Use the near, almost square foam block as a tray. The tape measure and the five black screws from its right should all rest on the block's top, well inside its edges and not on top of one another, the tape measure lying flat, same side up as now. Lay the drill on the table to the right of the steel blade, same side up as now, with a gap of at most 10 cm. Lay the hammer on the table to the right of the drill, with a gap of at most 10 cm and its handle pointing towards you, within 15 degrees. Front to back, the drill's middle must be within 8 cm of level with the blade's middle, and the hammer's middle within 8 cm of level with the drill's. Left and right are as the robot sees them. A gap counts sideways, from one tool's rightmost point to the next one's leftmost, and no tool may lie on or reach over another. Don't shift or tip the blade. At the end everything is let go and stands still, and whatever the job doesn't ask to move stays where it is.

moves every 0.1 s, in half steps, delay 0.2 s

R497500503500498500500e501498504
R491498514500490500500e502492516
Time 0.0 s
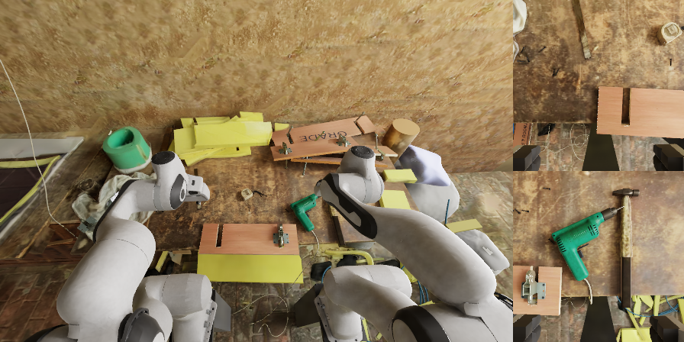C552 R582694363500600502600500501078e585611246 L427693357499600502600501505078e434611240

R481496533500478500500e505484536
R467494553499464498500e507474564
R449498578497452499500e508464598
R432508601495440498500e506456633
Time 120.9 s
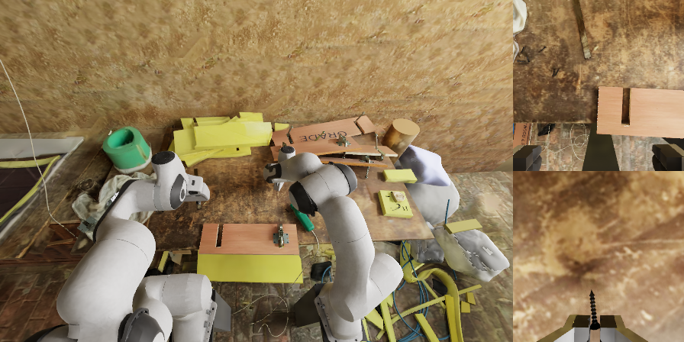C552 R538766434500600499547501588007e552643343 L427693357499600502600501504078e434611240

hold
hold
hold
hold
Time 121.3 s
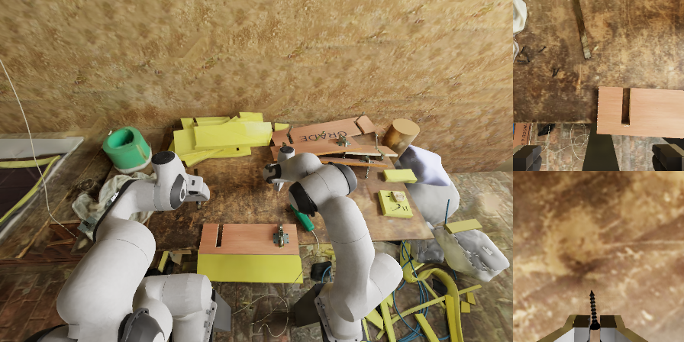C552 R538766434501600499547500588007e552642342 L427693357499600502600501504078e434611240

hold
R506476493500508500500
R512450487500514500500
R534436478500524500500
R552430469501532502500
R570442464501536502500
R579458461499538503500
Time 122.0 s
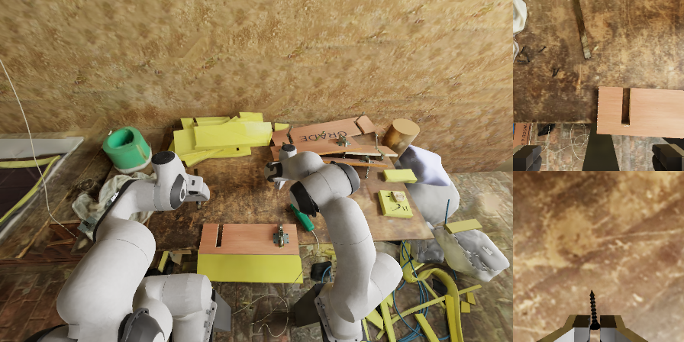C552 R542760433501600500555499583007e553638340 L427693357499600502600501504078e434611240

R582474462499538503500
R580482463500540504500
R578490468501540504500
R577492472502542506500
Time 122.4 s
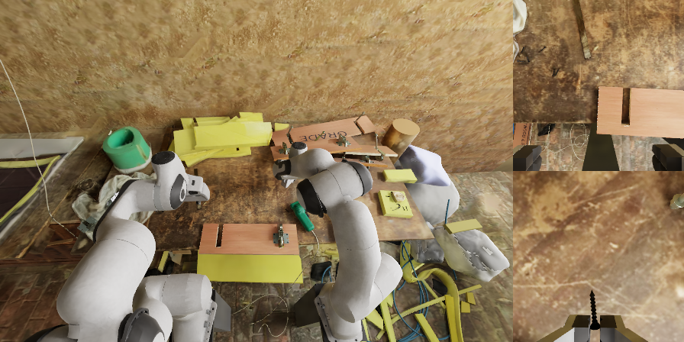C552 R555754427503600498570499571007e557631335 L427693357499600502600501504078e434611240

R577496477505542507500
R578496481507542506500
R579498482507542506500
R581498482507542506500
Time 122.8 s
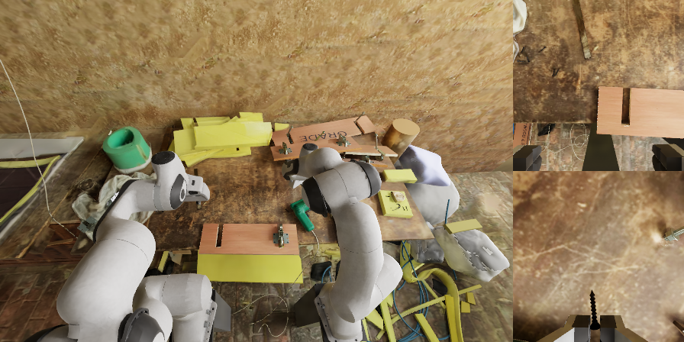C552 R568753423503600497583499556007e560628334 L427693357499600502600501504078e434611240

R581498482507542506500
R582498484507542506500
R580496484507542506500
R580496486507542506500
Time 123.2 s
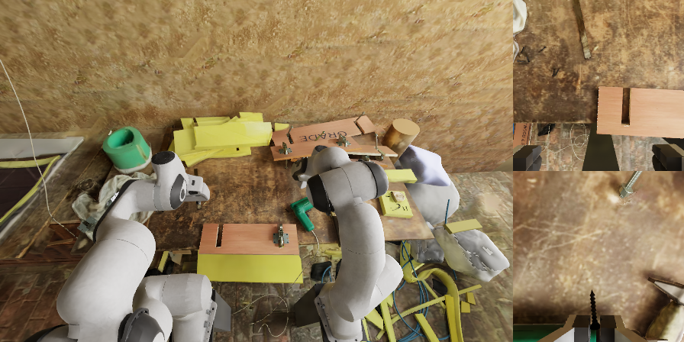C552 R582753419503600497593499538007e564626333 L427693357499600502600501504078e434611240

R580496486507542506500
R580498486507542506500
R582498485508542503500
R582498485508542503500
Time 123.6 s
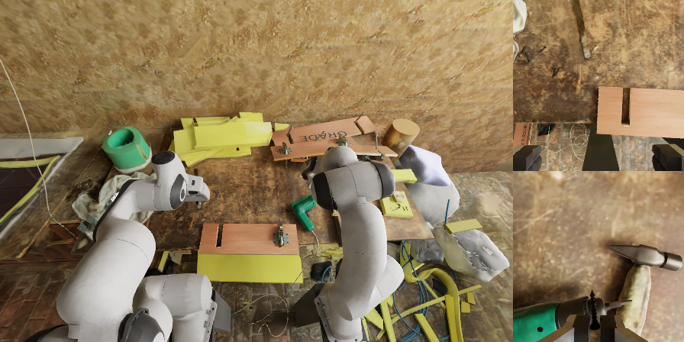C552 R595753415502600496598499518007e567625333 L427693357499600502600501504078e434611240

R583498487508542503500
R584498489508542503500
R586498490508542503500
R587498492508540503500
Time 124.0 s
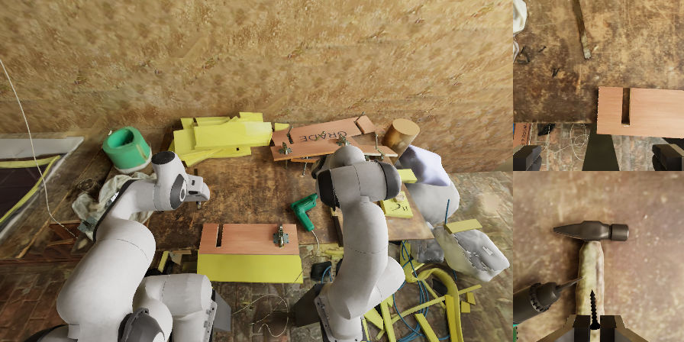C552 R609753411501600496600498498007e571625334 L427693357499600502600501504078e434611240

R587500492508540503500
R588502494507542502500
R588504496505542502500
R589506498505542502500
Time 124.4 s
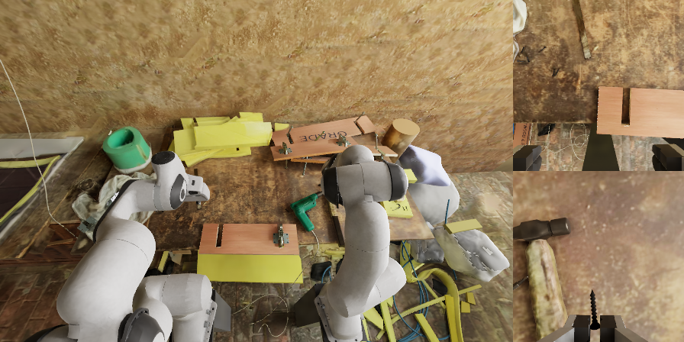C552 R623752408501600498598499478007e575624334 L427693357499600502600501504078e434611240

R591510501503542503500
R594512504503540501500
R596514510503540501500
R598518516502540499500
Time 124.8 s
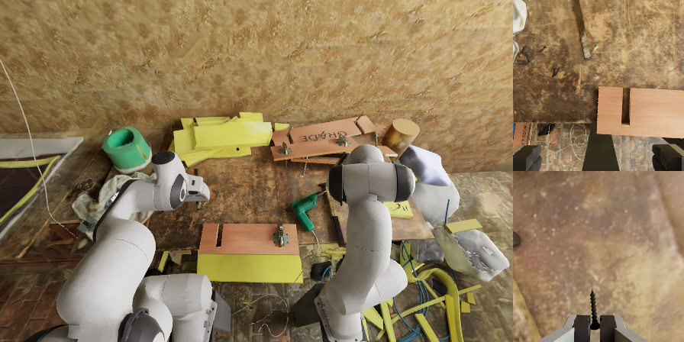C552 R635751404500600499591500458007e579625335 L427693357499600502600501504078e434611240

R602520519502540499500
R602522521502540499500
R604524520502540499500
R604524520502540499500
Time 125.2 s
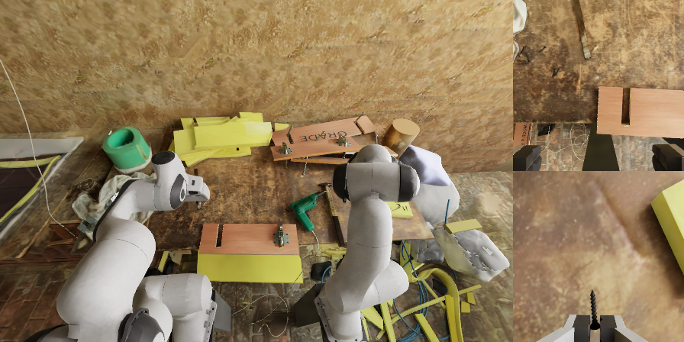C552 R649750402499600499581500441007e584626337 L427693357499600502600501504078e434611240

R604526520502540499500
R604528520502540499500
R605532517502532499500
R605536517500524500500
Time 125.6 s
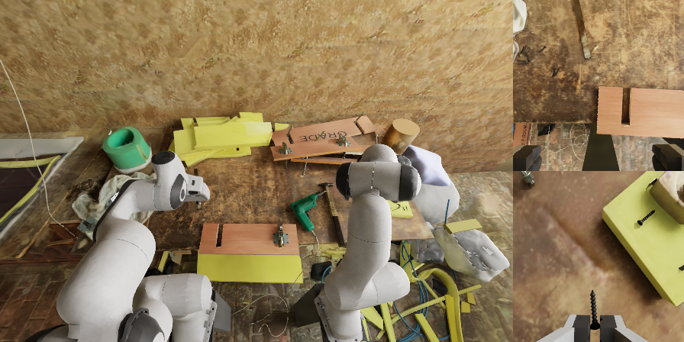C552 R664751400499600499565500424007e589631341 L427693357499600502600501504078e434611240

R579534521500516500500
R571540522502510499500
R561542526
R559544524
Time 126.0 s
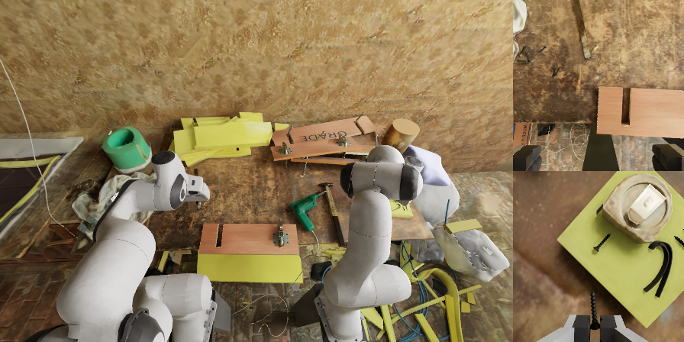C552 R675752398499600499559499419007e594635344 L427693357499600502600501504078e434611240

R546540525
R537546524
R529548525
R525550525505496502500
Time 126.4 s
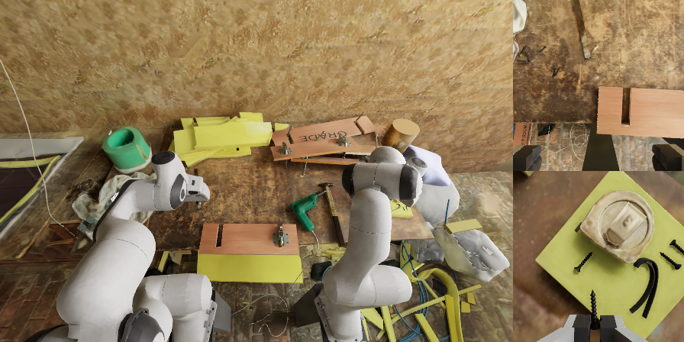C552 R681754398501600498557498418007e596638346 L427693357499600502600501504078e434611240

R525548525505496502500
R523546526505496502500
R520546524505496502500
R518544525505496502500
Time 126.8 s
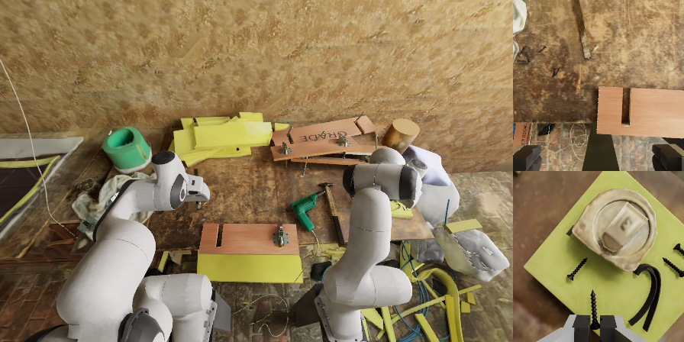C552 R682758398500600497557498418007e598641348 L427693357499600502600501504078e434611240

R512538521505498502500
R509532518506498500500
R509528518506498500500
R510526520506498500500
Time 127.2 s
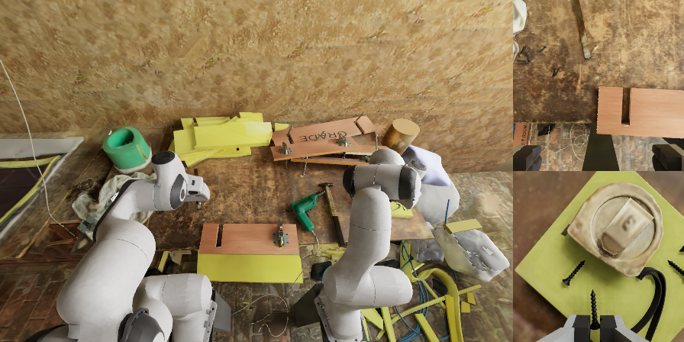C552 R682760398500600497557498418007e599642348 L427693357499600502600501504078e434611240

R512526519506498500500
R512526519506498500500
R512526519506498500500
R512526519506498500500
R513524516
R513520512
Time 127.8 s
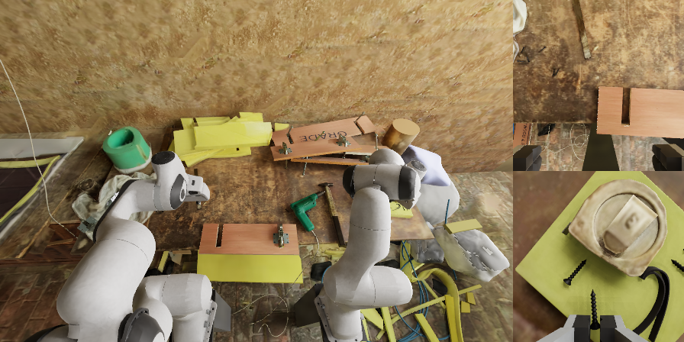C552 R682761399499600499558500418007e599644349 L427693357499600502600501504078e434611240

R510512509
R507504506
R501496504
R498492501
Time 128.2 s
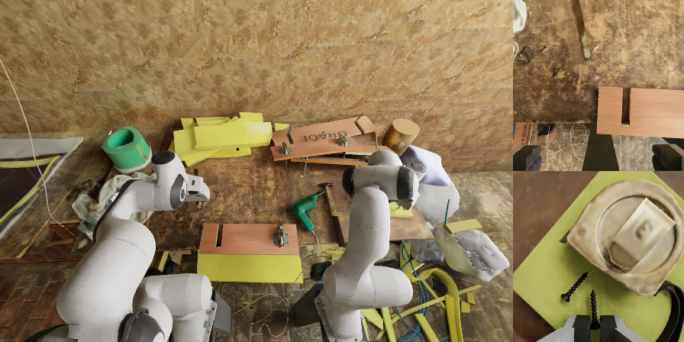C552 R684764400500600499558500419007e600646350 L427693357499600502600501504078e434611240

R496492500
R495494498
R495494498
R495494498
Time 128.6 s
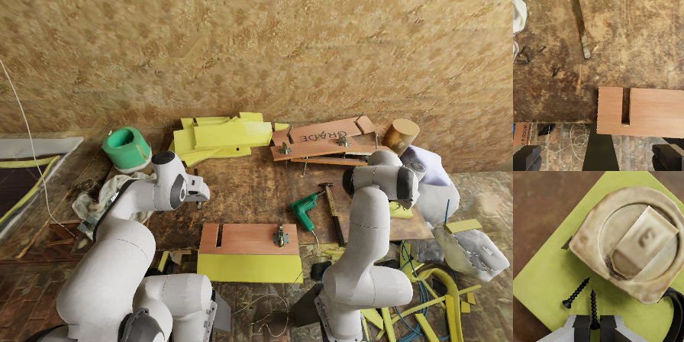C552 R684764401500600500558500419007e600646350 L427693357499600502600501504078e434611240

R495494498
R495494498
R495494498
R495494498501500502514
R495494498501500502509
R496496495
R496498495
R495500493
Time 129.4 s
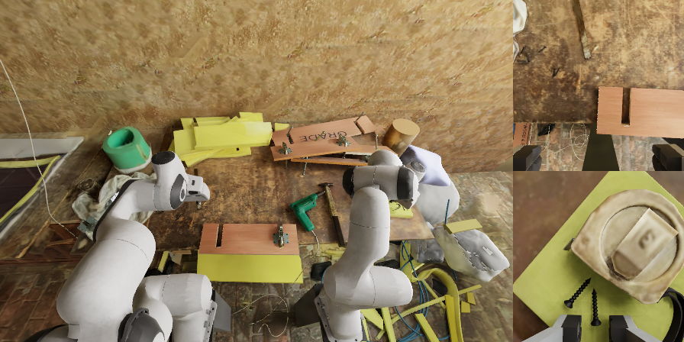C552 R684763401500600500558500419011e600646350 L427693357499600502600501504078e434611240

R495500493
R496500495
hold
R498476501
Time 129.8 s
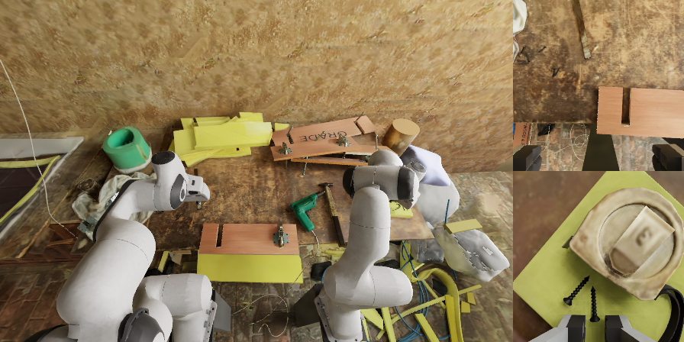C552 R684763400500600500558500418014e600645350 L427693357499600502600501504078e434611240

R498452501
R498428501
R497410497
R490404491
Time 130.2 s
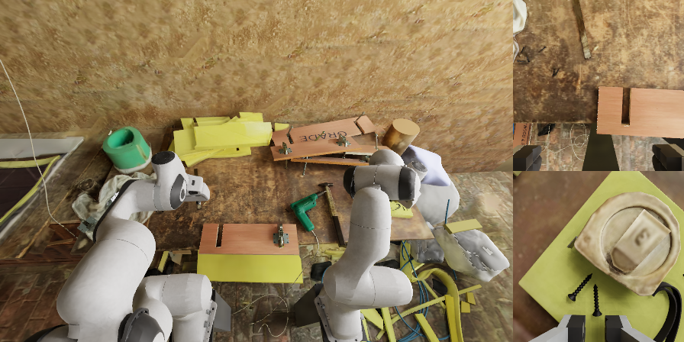C552 R683759401498600502558502418014e599643348 L427693357499600502600501504078e434611240

R485406489494498496500
R466422483492500497500
R452436480492502497500
R438462479492502497500
